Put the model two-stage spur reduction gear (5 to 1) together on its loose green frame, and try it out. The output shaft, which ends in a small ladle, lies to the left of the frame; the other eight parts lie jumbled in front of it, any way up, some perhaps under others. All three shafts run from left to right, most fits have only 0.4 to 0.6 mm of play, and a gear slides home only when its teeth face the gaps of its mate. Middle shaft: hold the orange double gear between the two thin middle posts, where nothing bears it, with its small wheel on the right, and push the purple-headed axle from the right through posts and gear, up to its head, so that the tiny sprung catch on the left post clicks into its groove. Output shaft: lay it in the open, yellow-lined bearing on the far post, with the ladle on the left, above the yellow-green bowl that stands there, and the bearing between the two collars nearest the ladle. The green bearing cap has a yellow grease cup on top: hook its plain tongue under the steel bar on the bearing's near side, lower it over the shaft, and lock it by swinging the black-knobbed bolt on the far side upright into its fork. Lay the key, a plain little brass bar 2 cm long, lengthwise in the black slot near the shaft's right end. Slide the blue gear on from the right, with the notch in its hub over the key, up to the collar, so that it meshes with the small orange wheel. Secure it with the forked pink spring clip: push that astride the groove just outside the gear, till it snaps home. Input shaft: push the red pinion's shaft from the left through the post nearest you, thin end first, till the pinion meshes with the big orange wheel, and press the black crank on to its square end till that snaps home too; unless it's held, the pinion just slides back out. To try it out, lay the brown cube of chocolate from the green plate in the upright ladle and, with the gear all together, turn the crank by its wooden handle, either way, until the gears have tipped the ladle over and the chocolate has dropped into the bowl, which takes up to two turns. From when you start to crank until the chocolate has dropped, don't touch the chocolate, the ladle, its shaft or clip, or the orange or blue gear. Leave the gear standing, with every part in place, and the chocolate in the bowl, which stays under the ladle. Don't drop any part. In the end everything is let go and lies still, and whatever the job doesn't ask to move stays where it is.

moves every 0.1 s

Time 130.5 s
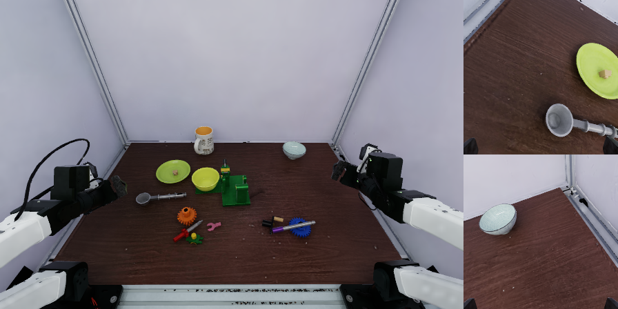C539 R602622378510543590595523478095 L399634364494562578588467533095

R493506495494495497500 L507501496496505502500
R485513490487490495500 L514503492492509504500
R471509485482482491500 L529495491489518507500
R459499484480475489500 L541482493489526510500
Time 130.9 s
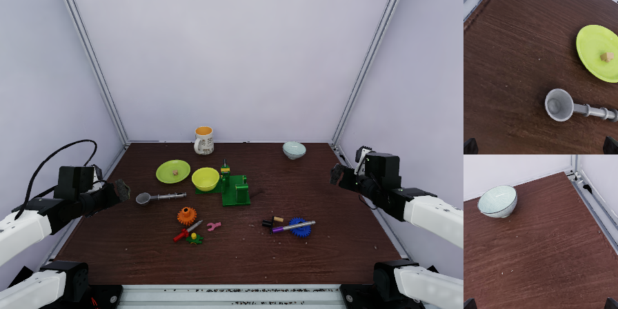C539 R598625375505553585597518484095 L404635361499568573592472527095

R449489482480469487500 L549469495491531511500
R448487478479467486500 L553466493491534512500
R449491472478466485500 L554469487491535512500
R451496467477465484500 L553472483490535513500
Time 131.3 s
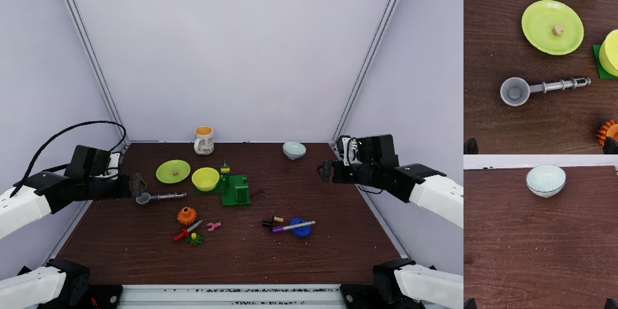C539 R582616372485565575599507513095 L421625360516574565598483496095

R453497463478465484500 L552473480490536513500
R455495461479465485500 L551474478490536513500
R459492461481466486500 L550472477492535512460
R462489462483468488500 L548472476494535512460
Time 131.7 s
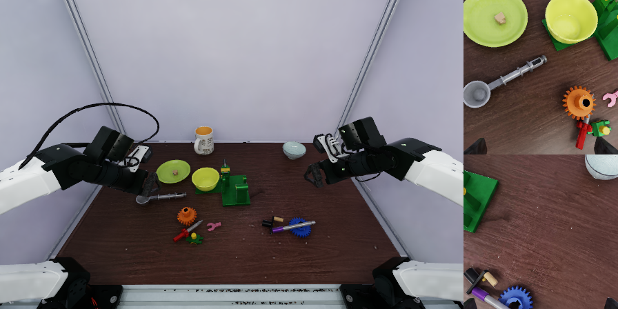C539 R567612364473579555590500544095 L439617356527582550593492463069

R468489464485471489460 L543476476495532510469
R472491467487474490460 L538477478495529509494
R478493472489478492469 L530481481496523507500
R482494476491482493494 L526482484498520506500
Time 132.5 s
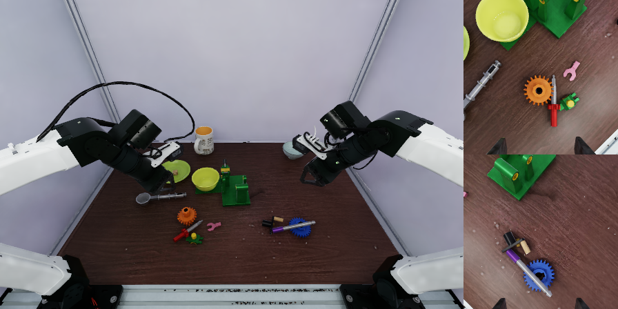C539 R555607354467588534572500570051 L455610349533588535574499433051

R497500496499496499500 L503493497500504500500
R498499496499497499500 L503493498500503499500
R497499497499497499500 L503493499
R497499497499497499500 L503493499
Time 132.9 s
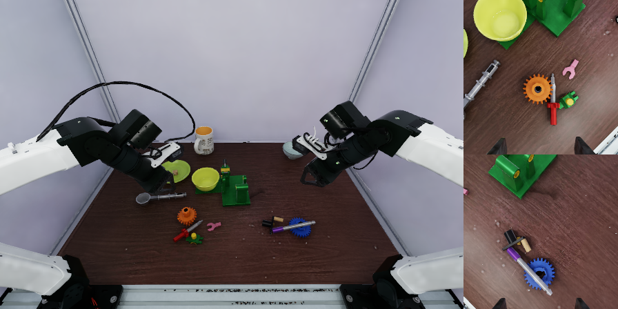C539 R555607354467588533571500570051 L455609348533588534573499432051

R497499498 L503493499
R498500498 L502496499
hold
hold
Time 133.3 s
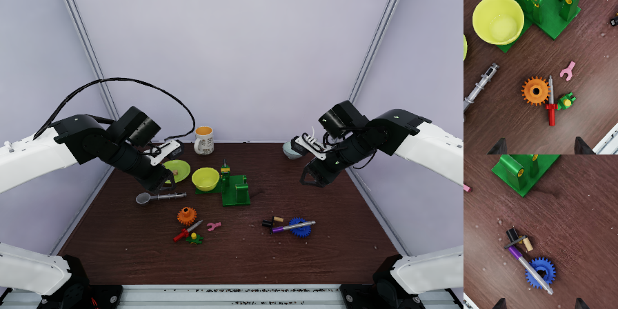C539 R555607353467589532569500572051 L456608348535587534572498431051

hold
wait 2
R497508501500494495500
R495517501500487490500
R487538498497476482500
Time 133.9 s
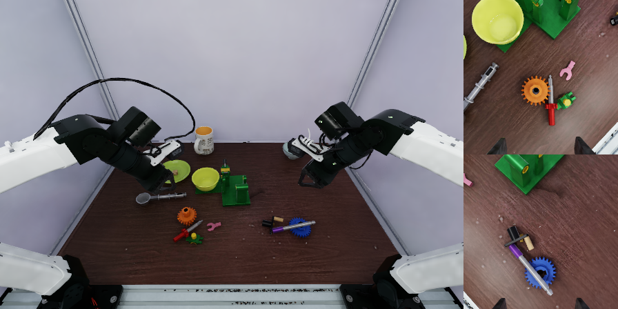C539 R553609353469591529564498577051 L456608348535587534572498431051

R482555495494467476500
R480567491491463472500
R482572489490461471500
R487566487490464473500
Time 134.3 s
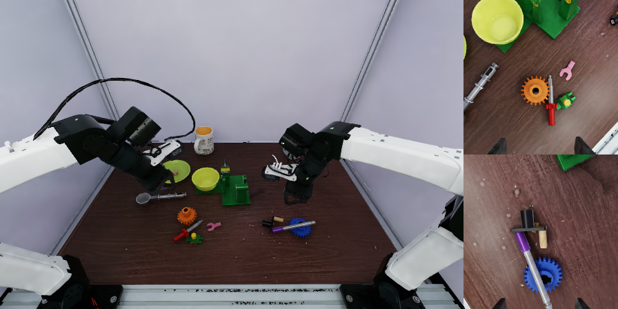C539 R544629350485599508531497595051 L456608348535587534572498431051

R492558487491467477500
R496545489493473481500
R498535492495478485500
R499522496497485490474
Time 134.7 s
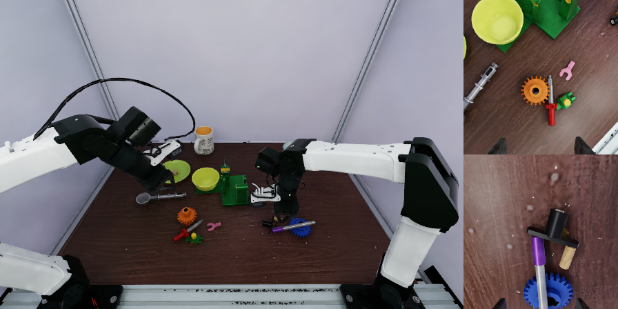C539 R539644346502600497504503600046 L456608348535587534572498431051

R501515498498490492474
R504507500499495495483
R505503500500497496500
R506501500501499496500
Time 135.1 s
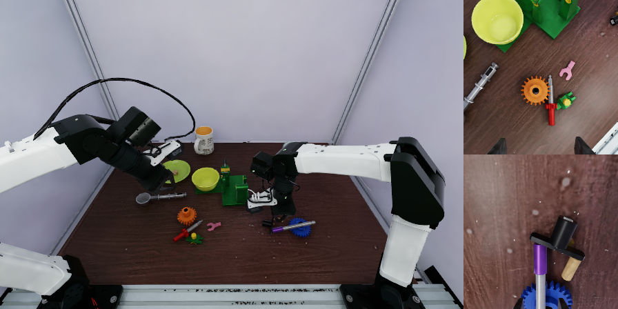C539 R538647346505600495498505600025 L456608348535587534572498431051

R507501500501499496500
R507501500501500496500
R507501500500500497500
R507501499500500497500
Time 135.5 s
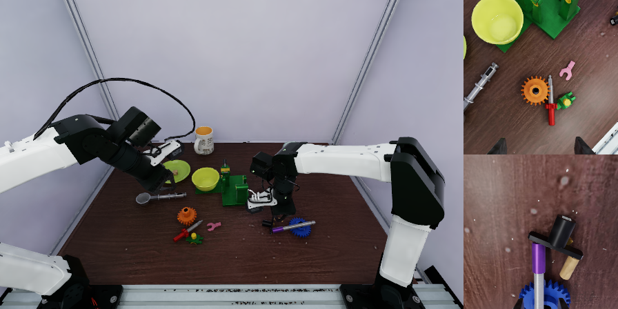C539 R539646346506600497497504600025 L456608348535587534572498431051

R506501498
R505501498
R504501498
R503501498
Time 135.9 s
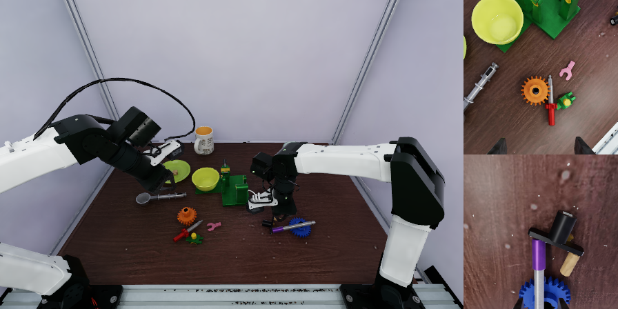C539 R539646346507600497497504600025 L456608348535587534572498431051

R502502499
R501502499
R501502499
R501502499
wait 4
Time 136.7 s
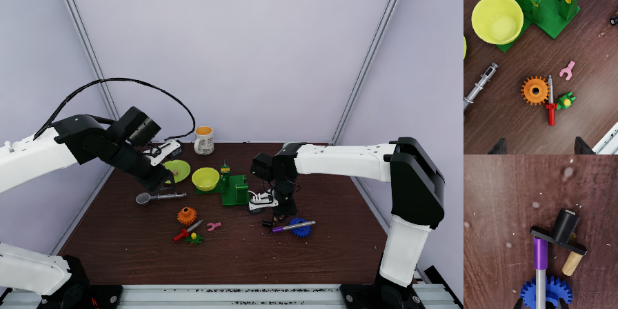C539 R540647346508600496497504600025 L456608348535587534572498431051

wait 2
R501505502501501497500
R502510503502501494500
R501521504502501491500
R499531503503500490500
R498534502502500492500
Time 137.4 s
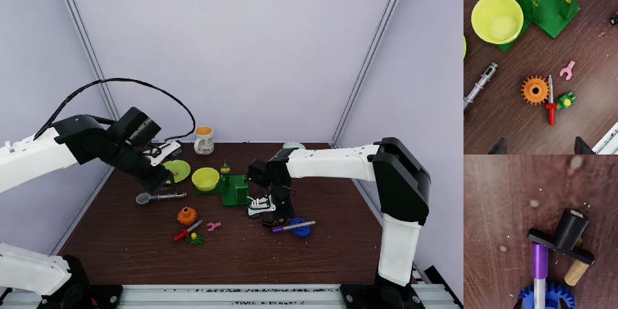C539 R541653346517599495497505600025 L456608348535587534572498431051

R499533501502500495500
R501526502502501497500
R502521503503502499500
R501515503503502500500
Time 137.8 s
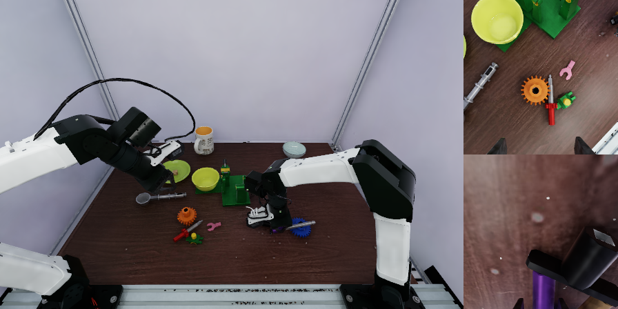C539 R542662345521598495496506600025 L456608348535587534572498431051

R502512503502502500500
R501508503
R500506503
R501504503
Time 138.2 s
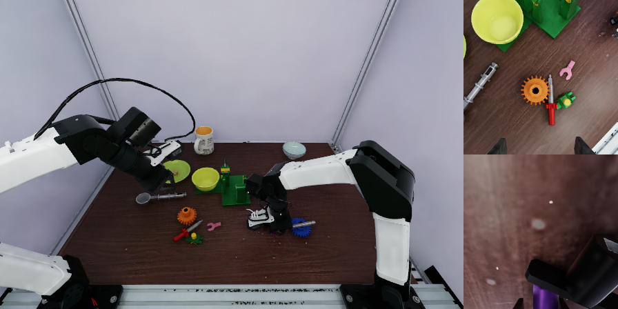C539 R543664345521598495496506600025 L456608348535587534572498431051

R500503503
R500502503
R500502503
R501502503
